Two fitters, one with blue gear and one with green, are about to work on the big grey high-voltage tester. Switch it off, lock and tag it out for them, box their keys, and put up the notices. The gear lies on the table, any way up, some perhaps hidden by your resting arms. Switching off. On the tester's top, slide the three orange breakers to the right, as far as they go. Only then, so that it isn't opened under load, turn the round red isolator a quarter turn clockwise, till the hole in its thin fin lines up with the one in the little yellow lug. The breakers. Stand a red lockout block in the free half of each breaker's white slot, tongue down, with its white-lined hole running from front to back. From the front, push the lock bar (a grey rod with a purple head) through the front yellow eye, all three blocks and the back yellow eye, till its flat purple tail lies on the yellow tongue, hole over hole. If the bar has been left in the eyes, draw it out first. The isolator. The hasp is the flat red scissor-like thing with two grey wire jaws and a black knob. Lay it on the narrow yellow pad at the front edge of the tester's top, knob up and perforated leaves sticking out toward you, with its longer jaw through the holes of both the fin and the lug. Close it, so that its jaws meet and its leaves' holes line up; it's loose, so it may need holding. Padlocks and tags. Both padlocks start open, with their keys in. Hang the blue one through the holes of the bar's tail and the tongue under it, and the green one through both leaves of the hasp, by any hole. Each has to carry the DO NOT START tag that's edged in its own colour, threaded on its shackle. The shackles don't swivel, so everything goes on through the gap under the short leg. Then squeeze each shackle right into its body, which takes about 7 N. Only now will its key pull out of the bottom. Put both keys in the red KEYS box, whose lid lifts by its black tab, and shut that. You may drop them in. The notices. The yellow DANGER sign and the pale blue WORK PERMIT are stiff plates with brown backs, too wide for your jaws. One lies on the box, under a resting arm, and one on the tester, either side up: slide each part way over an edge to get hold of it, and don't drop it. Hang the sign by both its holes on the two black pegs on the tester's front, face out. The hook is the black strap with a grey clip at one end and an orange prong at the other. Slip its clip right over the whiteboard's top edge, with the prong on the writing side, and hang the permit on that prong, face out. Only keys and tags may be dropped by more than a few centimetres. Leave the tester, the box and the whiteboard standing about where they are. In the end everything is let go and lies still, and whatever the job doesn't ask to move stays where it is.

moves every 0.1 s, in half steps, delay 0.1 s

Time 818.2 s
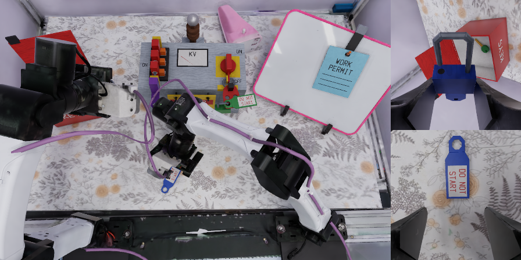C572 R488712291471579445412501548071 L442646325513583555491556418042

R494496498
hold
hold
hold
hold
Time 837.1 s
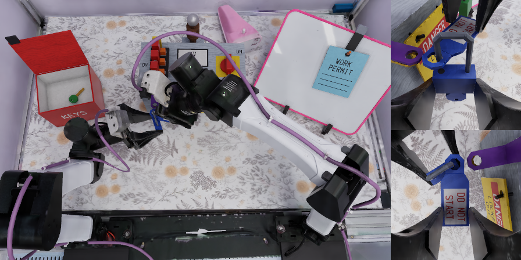C572 R486676318437576514520498598033 L477688317594501533533501406042

R502488494
R502488494
R502494494
R502500494
R502504494
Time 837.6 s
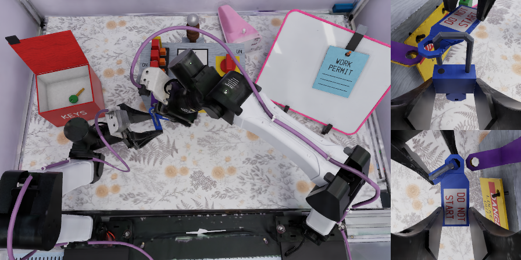C572 R486673318436576514520498598033 L477688317594501533533501406042

R502504496
R500504496
R500504498
hold
hold
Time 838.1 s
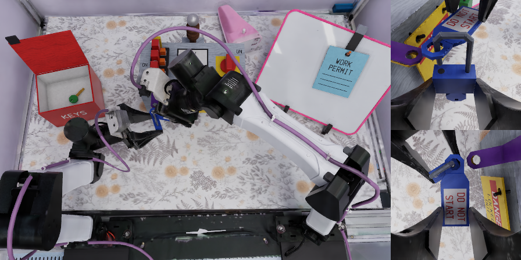C572 R487674318437577514520499598033 L477688317594501533533501406042

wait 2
L500500502
R500500502498498500490 L500500506
R500500504 L499500508
R500500504 L501498510
R504500504 L501498510498500498490
R504498506496498500490 L501498512
R503496508 L501498514
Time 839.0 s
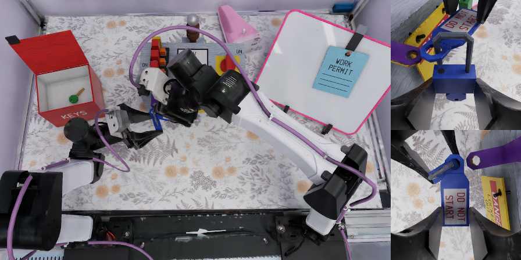C572 R486674318438577513520499598033 L477688317594501533533501406042

R501496508 L501498516
R504500504 L501496516
R504498506 L501494518
R504496506 L503492520
R503496508 L503492520
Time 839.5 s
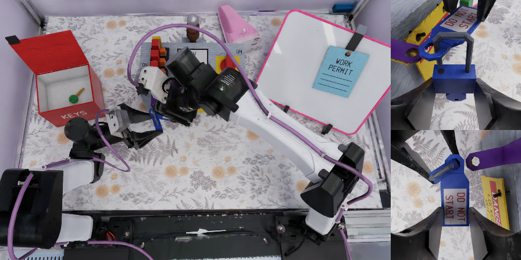C572 R486674319439578513520500598033 L477689318594501533533500406042

R501496508 L501492520
R501498508 L501494520
R501498508 L501492520
R503498508 L503494520
R503496508 L503492520
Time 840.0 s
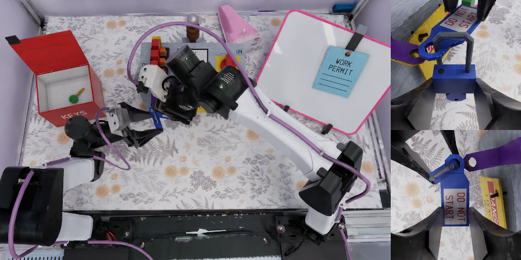C572 R486674320439578513520500598033 L477689319594501533533500406042

R503496508 L501492520
R502496506 L501492520
R502498506 L501492518
R502496504 L501492516
R502496502 L501492514
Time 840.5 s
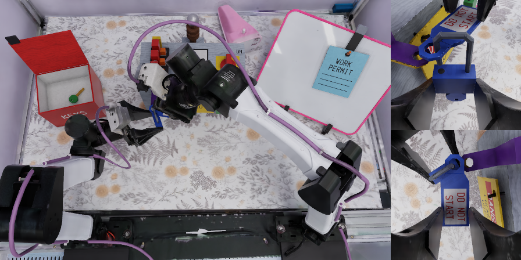C572 R486674321439578513520500598033 L477688319594501533533501406042

R502494502 L501490516
R502492502 L501490512
R502492502 L502492506
R502492502 L500494502
R502494500 L500494502
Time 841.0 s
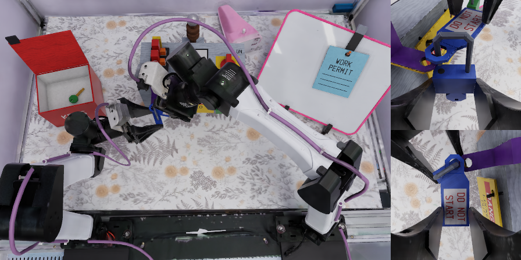C572 R486673321438577513520500598033 L477687321594500533533501406042

R502496500 L500494502
L500494502
L500494502
L500494500
L500494502
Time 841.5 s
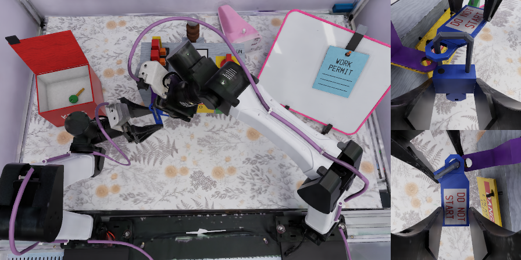C572 R486672321438578512520500598033 L477687321594500533533501406042

L500494500
L500494500
L500494498
L500494498
L500496498
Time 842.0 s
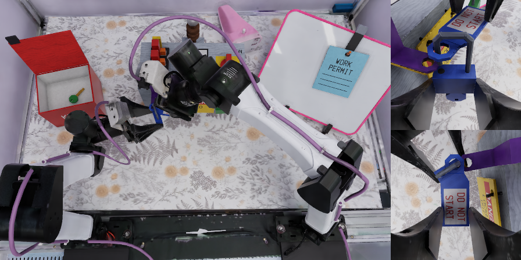C572 R486672321437577511519501598033 L477687321594500533533500406042

hold
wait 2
R500500502 L500500502
R500500506 L500500504
R499500508 L500500506
R501502510 L500500506
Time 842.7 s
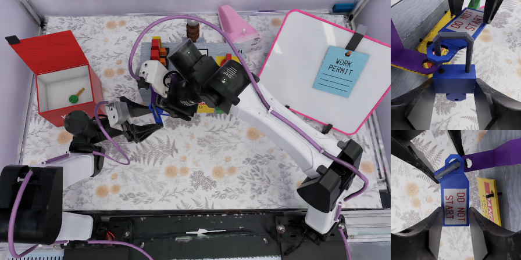C572 R486672321437577511519501598033 L477686321594500533533500406042

R503502508 L499500508
R503502508 L499500510
R501500508502500500490 L499500512
R499500508 L499500514
R500500506 L499500514
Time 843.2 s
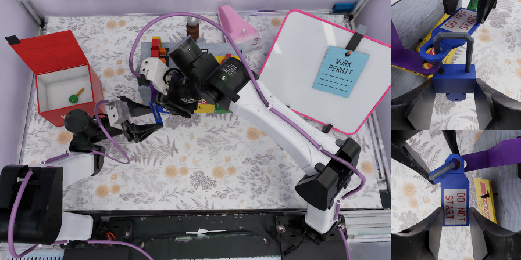C572 R486672323437577512519500598033 L477686322595501532533499405042

R499500508 L499500516
R499500508 L499500516
R501500508 L499500516
R501500508 L499500516
R501500508 L499500516
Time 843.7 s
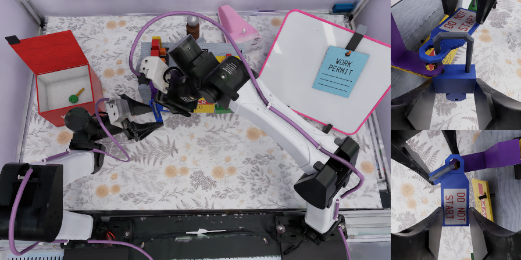C572 R486672324437577512519500598033 L478686322595501532532499405042

R501500508 L499500516
R499500508 L497500516
R499500508 L497500516
R499500508 L497500516
R500500506 L499500516
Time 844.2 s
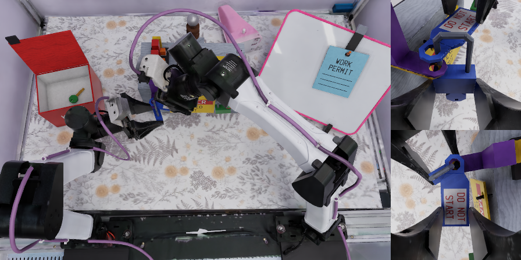C572 R486672325437577512519500598033 L477686324595501532532499405042

R502500504 L499500514
L499500512
L499500510
L499500510
L499500510
L498500506
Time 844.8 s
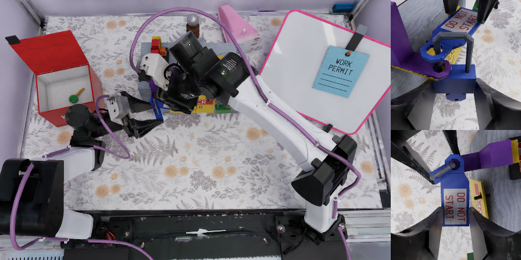C572 R486672326437577512519500598033 L477686325595500532532499405042

L498500504
hold
hold
R500502500 L498502500
R500504500 L498502500
R500504500 L498504500
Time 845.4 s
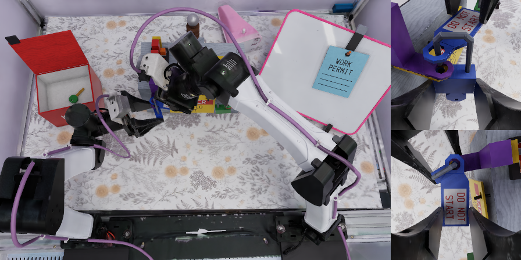C572 R486672326437577512519500598033 L477686325595500532532500405042

R500506500 L500506500
R500508500 L500508498
R500510500 L500510498
R498508500 L500510496
R498504502 L500512496
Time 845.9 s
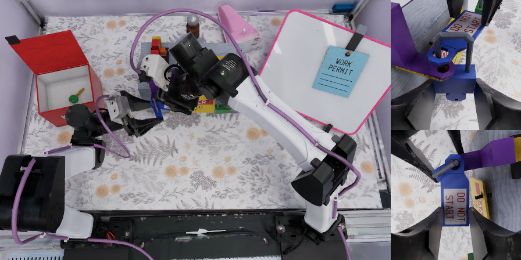C572 R487674325438578511519501598033 L477686326595499533533502405042

R496502502 L500514496
R496502502 L500516494
R498504502 L500516494
R498506500 L500518494492500499490
R498504500 L501520492492500499490
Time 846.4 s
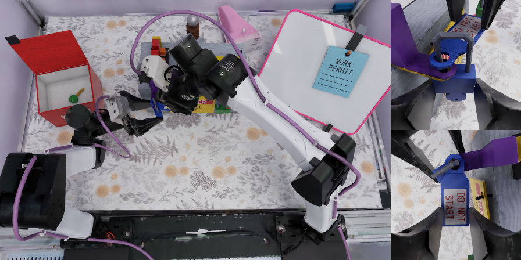C572 R487675325438578511519501598033 L477687326595499533533503406042

L501520492492500499490
R498496502 L501520492490500499490
R498494500 L501520490490500499490
R498494500 L501520490488500499490
R498494500 L501520490488500499490
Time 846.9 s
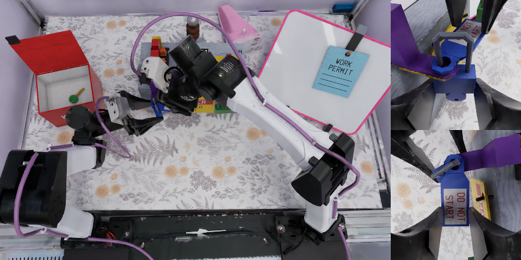C572 R486676326438578511519501598033 L477687326594498533533505406042

R498488500 L501518490488500499490
R498488500 L501518490490500499490
R500488498 L501514492492500499490
R500490498 L500512494492500499490
R500490498
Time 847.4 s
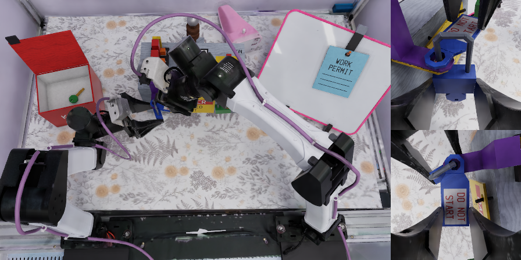C572 R486676326438577512519500598033 L477689325594499533533500406042

R500494498
hold
hold
hold
hold
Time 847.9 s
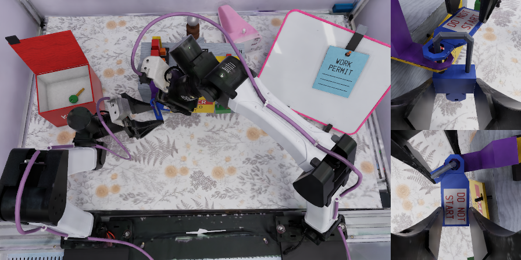C572 R486675326437577512519500598033 L477689325594500533533499406042

hold
R500504498
R500506498
R500506498498502498514
R500504500498502500514
R500500500500502500512
hold
